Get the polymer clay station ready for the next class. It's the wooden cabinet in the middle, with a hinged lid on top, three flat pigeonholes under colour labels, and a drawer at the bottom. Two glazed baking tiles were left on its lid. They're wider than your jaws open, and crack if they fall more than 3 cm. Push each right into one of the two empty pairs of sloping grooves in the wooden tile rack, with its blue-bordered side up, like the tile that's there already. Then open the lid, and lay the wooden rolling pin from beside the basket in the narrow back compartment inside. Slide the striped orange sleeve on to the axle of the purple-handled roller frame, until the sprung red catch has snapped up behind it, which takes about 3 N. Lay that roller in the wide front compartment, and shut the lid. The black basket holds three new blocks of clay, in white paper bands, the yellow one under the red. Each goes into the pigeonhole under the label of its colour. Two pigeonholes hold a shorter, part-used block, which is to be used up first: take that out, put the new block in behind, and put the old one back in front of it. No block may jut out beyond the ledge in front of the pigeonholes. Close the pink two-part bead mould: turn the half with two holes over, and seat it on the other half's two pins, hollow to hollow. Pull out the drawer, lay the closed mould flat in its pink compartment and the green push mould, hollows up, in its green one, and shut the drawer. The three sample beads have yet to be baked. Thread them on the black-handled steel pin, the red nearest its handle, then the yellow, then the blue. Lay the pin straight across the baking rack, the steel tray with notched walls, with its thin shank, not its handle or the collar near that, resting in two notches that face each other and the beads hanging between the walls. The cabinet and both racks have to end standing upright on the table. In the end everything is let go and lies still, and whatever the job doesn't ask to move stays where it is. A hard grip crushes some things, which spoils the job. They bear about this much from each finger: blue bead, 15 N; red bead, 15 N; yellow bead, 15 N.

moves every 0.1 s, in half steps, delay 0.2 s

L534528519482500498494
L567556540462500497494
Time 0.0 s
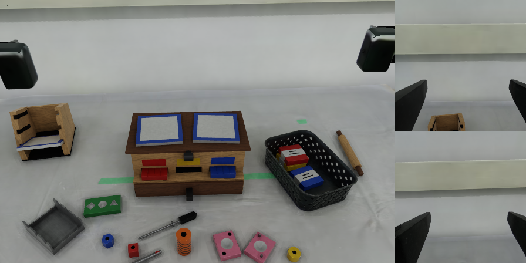C539 R581551378498499600600501502083 L417553368493500600600501507083

L582572547452498496492
L578572547454498496495
L582574547454498496492
L580574547452498498494
L582570547452498498491
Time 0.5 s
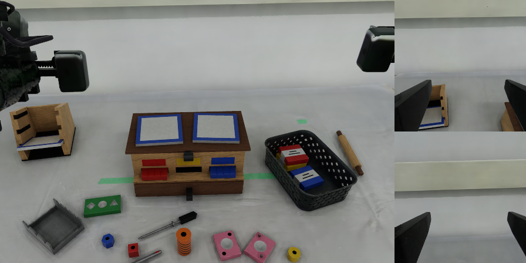C539 R581551378498499600600501502083 L435567377494531595600502506073

L582570545454498496494
L582572545454498496492
L584570545454500496494
L582570545454500496491
L583570543454500496494
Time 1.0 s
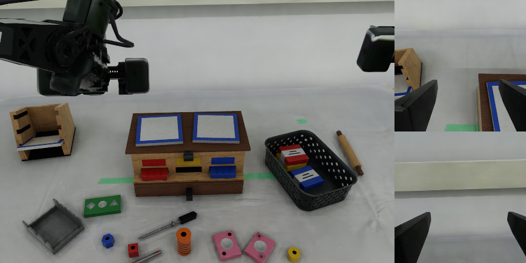C539 R581551378498499600600501502083 L456585388494567574600502506061

L569560536460500497494
L558548529468500497500
L538532519478500498500
L521522514486498501500
L509510507494500499500
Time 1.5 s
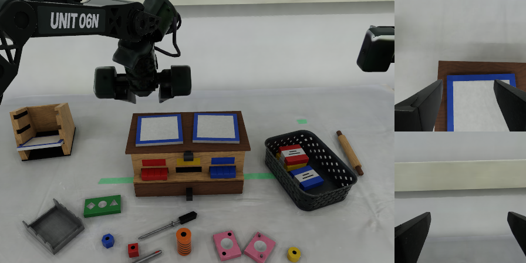C539 R581551378498499600600501502083 L473600397496588548600502506052

L502504502
L498504498
hold
hold
hold
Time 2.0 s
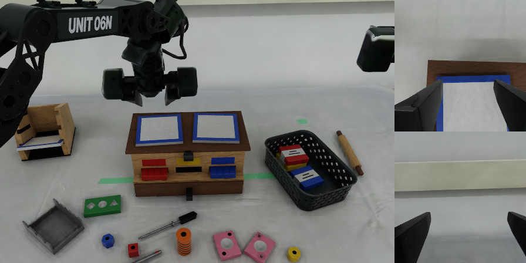C539 R581551378498499600600501502083 L475602398496590544600501506052

hold
L506518519502498500500
L511534539
L509542537502496498500
L506540527
L503534514
L502528504
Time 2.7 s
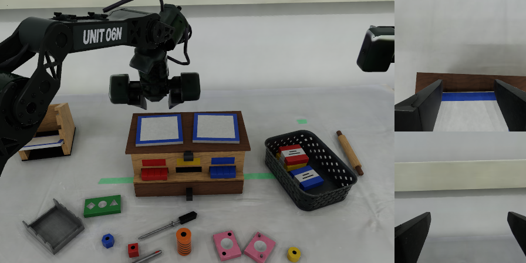C539 R581551378498499600600501502083 L476609404495589545600501508052

L500518500
L498512500
L499510484
L503508468500502500500
L499508460500504502500
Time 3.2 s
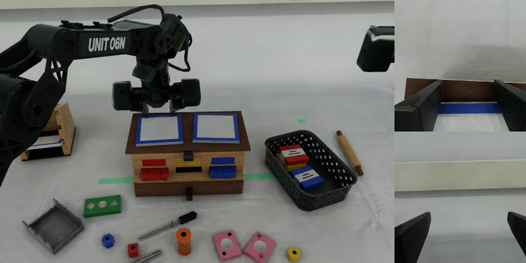C539 R581551378498499600600501502083 L477612405496589546600500508052

L501508460
L499508462498504502500
L501510462
L499508470498504500500
L500506474
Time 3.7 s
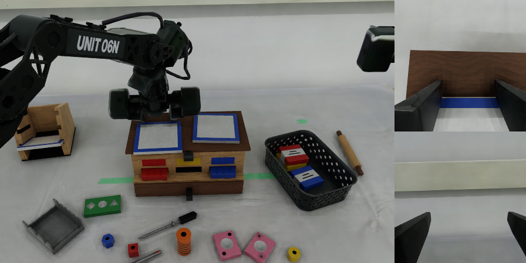C539 R581551378498499600600501502083 L477612396497588547600501506052

L500506482
L499506488
L501506494
L500506496
L500504498
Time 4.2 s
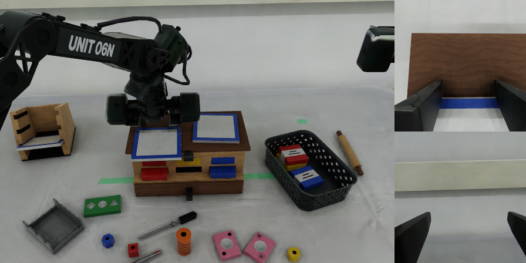C539 R581551378498499600600501502083 L477612392498588547600501504052

L500504498
L500504498
L500506496
L500506498
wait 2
R461530515484502501495 L498468498500498498500
R417556529468502501495 L498436496501498494500
R399572533458502498492 L493434465512482477495
R401574534458502500495 L487442437522466460495
R399574533460502501492 L488466425524456450493
R399572533460502501495 L492474431524456450500
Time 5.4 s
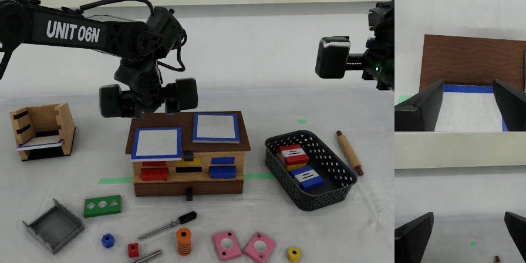C539 R566562382498521598600500502075 L476603387502586550599491512049

R397570533460502499492 L497480440526456450494
R399570533460502499494 L497486444524456452500
R399570533460502499492 L500492450526456450494
R399574533458502500495 L502496454526456450500
R399572533460502501492 L503504460524456450495
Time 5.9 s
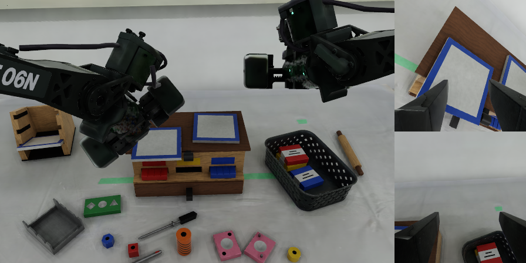C539 R540580390500554584600499500064 L475599370511571570575449541040

R399572531460502501494 L505508466524456450500
R411560528464502499493 L509514471524456450494
R424550524470502499500 L510520475524456450500
R448534516480500500500 L513524485522464458495
R467524509488500501500 L515526493519468464500
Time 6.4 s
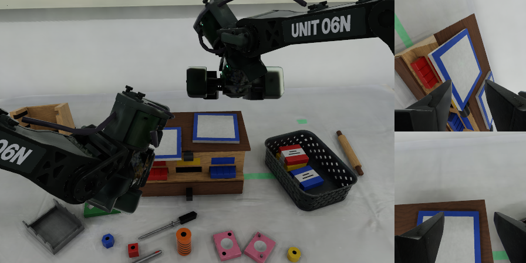C539 R516597398502579562600499498053 L476602361504550587530417546032

R486510505 L512522501512480475500
R496506502 L508516505507486485500
L506506505505494492500
L504496502
L498494502
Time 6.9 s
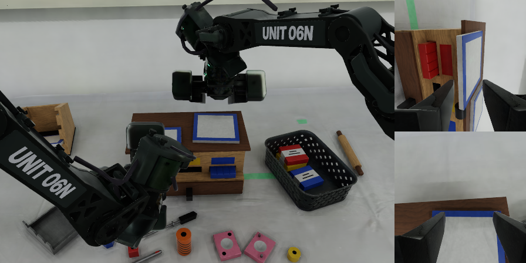C539 R510602399502583556600498498051 L479608359496539592501408539029

hold
hold
L502496500
hold
hold
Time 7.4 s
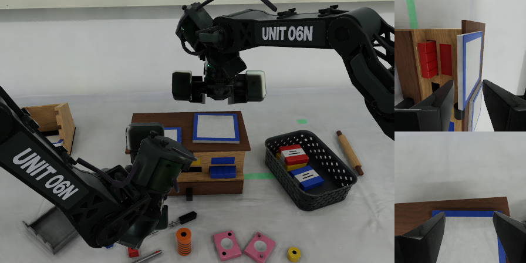C539 R510602399502583555600498498051 L479608360496538592500408538029

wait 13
R498518518496500500500 L501508510522500502500
R501538538494502499500 L500518518544498502500
R499546536 L498518524538498501500
R500544528496500500500 L498512528522500502500
R497534514 L497510532508500501495
R497524506 L499502532502500500495
R500518500 L500494520500500502488
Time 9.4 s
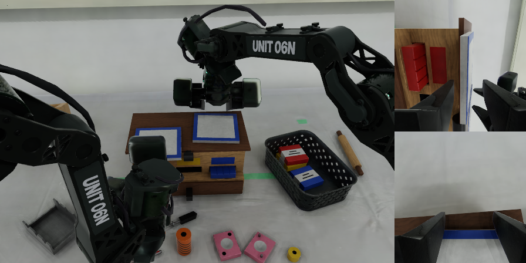C539 R510611406503585552600498497051 L479610365495515599500401515028

R500512500 L501492508500500502491
R502512482498498498500 L502492500500500500492
R501510468498496498500 L500492502
R500510458498494498500 L500496500500502500484
R500510458498494500500 L500498500500502500486
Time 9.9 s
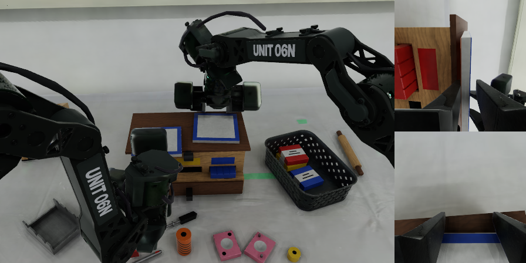C539 R511612406502584554600499497051 L479609369495515599500401515015

R500512458496494500500 L500500498500500500492
R502510458496494498500 L502502498500500500492
R501508464 L500502500500500500492
R501512468498496498500
R502510478
